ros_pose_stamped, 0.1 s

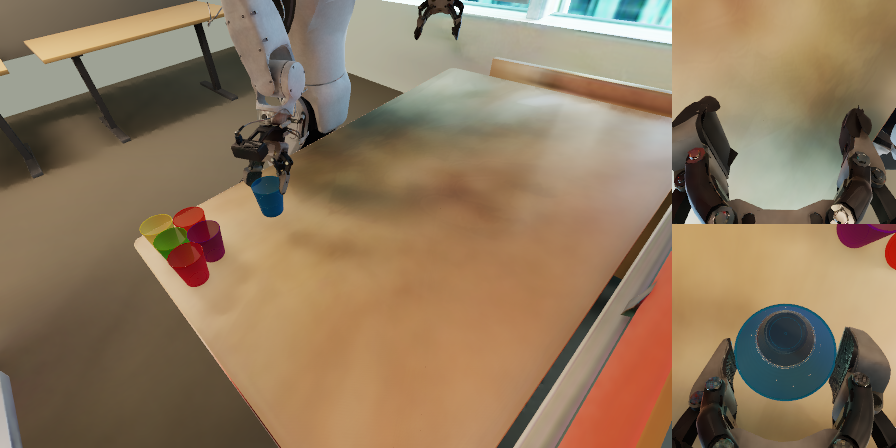R 343 -472 127, 19 -48 -86, -91 -41 2, 80. L 376 107 320, 24 -44 -86, -87 -50 1, 91. Camera 985 -779 616, -59 46 -67, 67 74 -8
right_pose: {position: {x: 0.3433, y: -0.4718, z: 0.1268}, orientation: {x: 0.811, y: -0.520, z: 0.219, w: 0.155}}
right_gripper: {position: 0.0804}
left_pose: {position: {x: 0.3764, y: 0.1074, z: 0.3200}, orientation: {x: 0.837, y: -0.482, z: 0.223, w: 0.134}}
left_gripper: {position: 0.0908}

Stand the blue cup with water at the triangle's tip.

right_pose: {position: {x: 0.2757, y: -0.5497, z: 0.1201}, orientation: {x: 0.703, y: -0.661, z: 0.187, w: 0.184}}
right_gripper: {position: 0.0701}
left_pose: {position: {x: 0.3766, y: 0.1074, z: 0.3202}, orientation: {x: 0.837, y: -0.482, z: 0.223, w: 0.134}}
left_gripper: {position: 0.0912}
